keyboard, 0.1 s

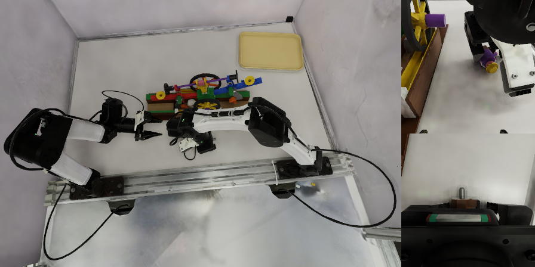R 19 871 291, 28 96 7, 26 0 -97, 58. L -174 805 330, 95 31 3, 3 0 -100, 52. Camera 885, -1 93 36, 100 2 0

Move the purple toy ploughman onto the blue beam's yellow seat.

R> s1
